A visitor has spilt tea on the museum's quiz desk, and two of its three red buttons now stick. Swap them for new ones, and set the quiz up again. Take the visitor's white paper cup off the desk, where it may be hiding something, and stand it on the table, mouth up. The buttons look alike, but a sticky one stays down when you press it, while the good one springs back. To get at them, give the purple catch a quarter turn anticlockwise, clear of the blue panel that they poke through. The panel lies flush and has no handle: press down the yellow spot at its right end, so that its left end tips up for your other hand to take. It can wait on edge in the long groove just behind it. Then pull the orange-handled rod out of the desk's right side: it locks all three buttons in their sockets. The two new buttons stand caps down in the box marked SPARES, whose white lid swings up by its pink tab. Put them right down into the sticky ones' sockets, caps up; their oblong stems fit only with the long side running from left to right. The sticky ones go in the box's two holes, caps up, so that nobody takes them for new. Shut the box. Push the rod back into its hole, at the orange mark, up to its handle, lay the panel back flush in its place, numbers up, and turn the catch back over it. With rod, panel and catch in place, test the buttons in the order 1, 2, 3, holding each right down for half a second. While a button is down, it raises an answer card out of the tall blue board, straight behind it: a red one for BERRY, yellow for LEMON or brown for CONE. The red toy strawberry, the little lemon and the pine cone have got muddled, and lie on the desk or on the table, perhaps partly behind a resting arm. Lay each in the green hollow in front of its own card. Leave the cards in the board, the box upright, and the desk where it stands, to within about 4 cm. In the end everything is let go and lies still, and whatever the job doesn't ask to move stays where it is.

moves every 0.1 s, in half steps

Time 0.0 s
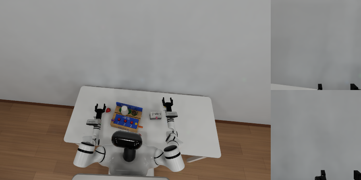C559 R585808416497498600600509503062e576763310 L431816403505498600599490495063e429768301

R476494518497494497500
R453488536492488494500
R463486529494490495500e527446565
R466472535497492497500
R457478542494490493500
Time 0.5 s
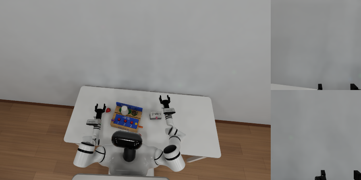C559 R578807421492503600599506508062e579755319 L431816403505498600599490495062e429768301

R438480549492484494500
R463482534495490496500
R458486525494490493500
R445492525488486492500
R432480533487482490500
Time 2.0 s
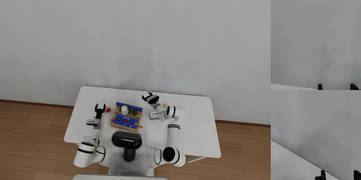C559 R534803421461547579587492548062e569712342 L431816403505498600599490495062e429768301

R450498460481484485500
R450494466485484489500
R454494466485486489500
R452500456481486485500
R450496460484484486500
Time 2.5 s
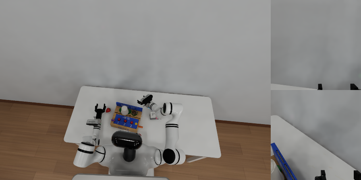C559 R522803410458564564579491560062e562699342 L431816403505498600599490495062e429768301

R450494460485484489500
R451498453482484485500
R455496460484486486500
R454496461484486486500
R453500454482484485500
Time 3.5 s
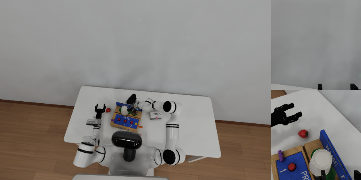C559 R499803390462587532560497580062e562693340 L431816403505498600599490495062e429768301

R489508480491496491500
R482506481492496494500
R483502484493494497500
R488502488495496496500
R492504490495498496500
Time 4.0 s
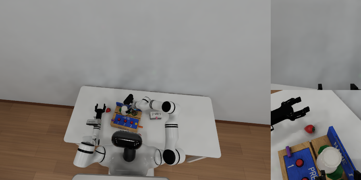C559 R496804385465590526557499582062e560695341 L431816403505498600599490495062e429768301

R488502488497496497500
R487500490496496498500
R490500489495496498500
R494500495
R499504497
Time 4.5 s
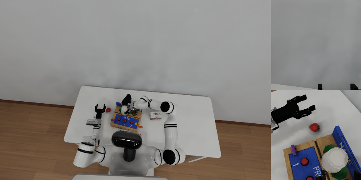C559 R494804383466591522555500584062e558696341 L431816403505498600599490495062e429768301

hold
hold
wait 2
R484508515503500499500
R471514526
R472512518
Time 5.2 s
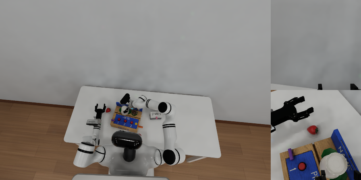C559 R491805387466591523555499584062e555700342 L431816403505498600599490495062e429768301

R477516512
R483518512
R482518510500502500500
R489514506
R492514503
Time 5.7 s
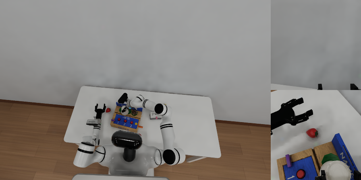C559 R487808390466591524556499583062e551705342 L431816403505498600599490495062e429768301

R495514502
R494516499
R493514501
R495514502
R497510501
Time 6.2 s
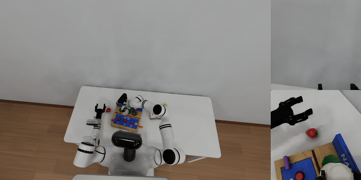C559 R486812391467591524556499583062e549708342 L431816403505498600599490495062e429768301

R498506499
hold
hold
hold
hold
R501500498500500500483 L500500500500500500465
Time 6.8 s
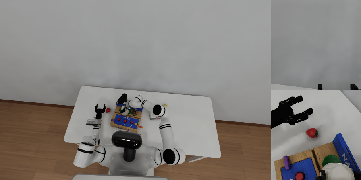C559 R485812391467591524556499583060e548709342 L431816403505498600599490495057e429768301

R500500500500500500483 L500500500500500500465
R500500500500498500489 L500500500500500500477
R502500501501500498492 L500500500500500500494
R500500500500500500492
R498500499500498500492
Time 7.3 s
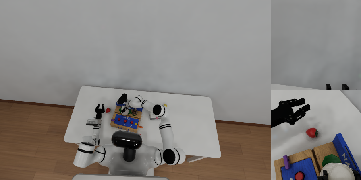C559 R485812391467591524555499583054e548708342 L431816403505498600599490495028e429768301

hold
R502470501
R500440500
R498448505
R498446504504502506490
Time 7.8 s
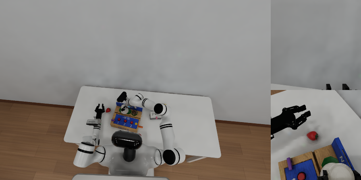C559 R485805390466591523556500583054e550703341 L431816403505498600599490495028e429768301

R499436493503506512490
R499440502503504512490
R503458499504508520490
R500472487504514530490
R506476481504514535490
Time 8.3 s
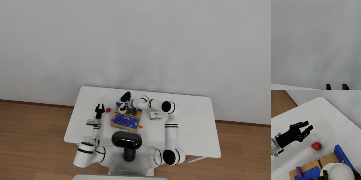C559 R484795387454585527561508579054e559694341 L431816403505498600599490495028e429768301

R503472484506514536490
R503472484504516535490 L515490487500510500500
R496468480504514535490 L532478473501520503500
R493466481504512535490 L532470459501526503500
R499472482502512534490 L531466457501528503500e427474462
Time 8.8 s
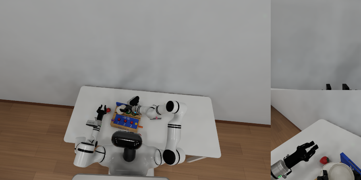C559 R484788382433564538566527571054e566690339 L440811398520498598597490480028e417764298

R502482490500510524490 L522474466501520503500e450482464
R511488490498508523490 L526480461500522504500
R510482487498508528490 L540474456500528504500
R517490488496508523490 L528472467503522503500
R517490488496506524490 L526472468503522503500
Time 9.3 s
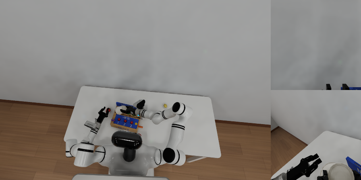C559 R486784378423549541562543566054e577698339 L449805389540497592591492460028e406758294

R515482487496504529490 L541470459501528503500
R520492489496504523490 L533472467501524503500e471478482
R523490493496502523490 L531472470503524503500e473478481
R525484489494500528490 L540478455500528504500
R525490494496500523490 L534478465500522504500
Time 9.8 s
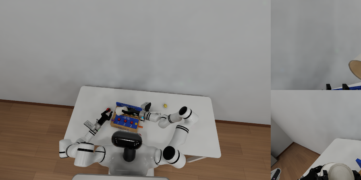C559 R489780374414532539550560562054e588708336 L459798379560497580580494440028e399752292

R526492492496498523490 L533472467501522503500
R525488487495496526490 L542468460501528503500
R525494489495496520490 L535472467503524503500e481478498
R525492489495496522490 L532472468503524503500e484480497
R528488486493494525490 L542476455500528504500
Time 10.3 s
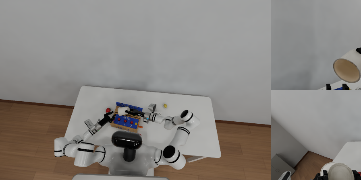C559 R494777372408517535536571560054e592715333 L468791371574497567567496426028e395746293

R525496487494494519490 L534476465501524503500
R525492489495492522490 L534472469503524503500
R528488486492490527490 L542470460503528503500
R525496487494494519490 L537472466503524503500e490482507
R522496486494494517490 L531474470501522503500e492484503
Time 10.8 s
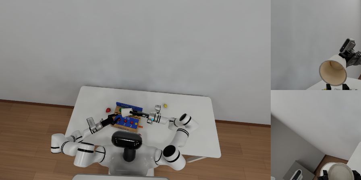C559 R501775368404500529517581556054e592725331 L478784362587498548548498412028e391740297

R521492488494492519490 L531482466501522503500
R520496489496494518490 L529480469503520503500
R515496491498496514490 L523482478502516501500
R512498492497496512490 L519486482501512503500
R511498494498496510490 L516488485501510503500
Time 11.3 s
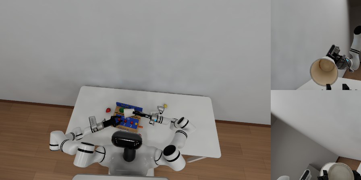C559 R506773366404487524502585552054e591734329 L485780355594499535535499406028e390736300

R510500493499498508490 L513490486502510501500e497498497
R507500494498498505490 L511494490500508500500e501504494
R506500496498498505490 L509496489500506500500
R506498496499498506490 L511496490499506502500
R506498496499498506490 L511492490500506500500
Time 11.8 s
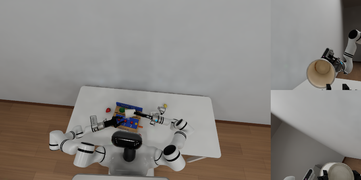C559 R508772365404481522494587550054e590739327 L488778352596500528528500404028e390735301

R506500496 L508494493502506501500
L504496495
hold
hold
hold
L515488500500498500500
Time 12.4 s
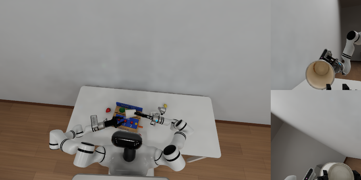C559 R509772364404480521493587550054e589740326 L489777351596500526526500404028e390735302

L531476503499498497500
L536472508500496496500
L533478509
L526486505
L520494505
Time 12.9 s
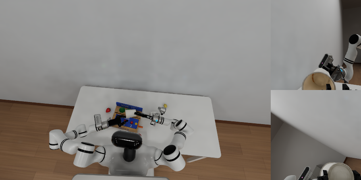C559 R509772364404480521494586550054e589740326 L497772352596499528528500404028e390735302

L517498506
L515496505
L509498504
L505498502
hold
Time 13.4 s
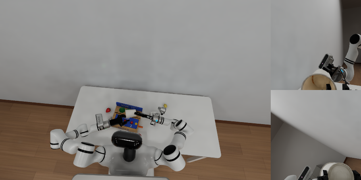C559 R509772364404480522494586550054e589740326 L499772353596499528528500404028e391735303

hold
hold
L502498501500500500472
L500498500500500500472
L500500500500500500484
R500500504 L501500498500500500495
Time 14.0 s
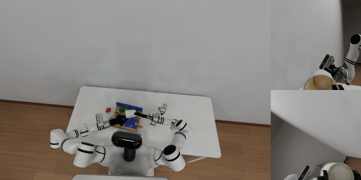C559 R508772364404480521493586550054e589740326 L499772354596498528528500404005e391735303

R500500504 L499500497500500500495
R500500504 L501500498500500500495
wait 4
R501500503499502502514
R501500503499502502508
R501500503500500500506
R499502493
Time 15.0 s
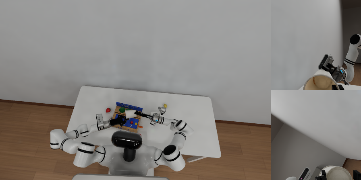C559 R509772365405480523494586550061e589741326 L499772353596499528528500404005e391735303

R499500493
R498500495
R497500497
R523504493 L472504498501500503495
R550510487498500499500 L445508495499500506495
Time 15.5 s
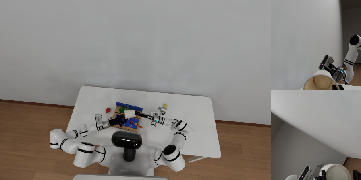C559 R511772364404480521493587550061e590740326 L496771352596499528528500404005e390734302

R549510503495504487500 L431526506495498520495
R535504516493506477500 L433538518495498531495
R522494519495506482500 L452530518497500525495
R516492523494506480500 L455528521497500525495
R509496528491508472500 L447536524495500531495
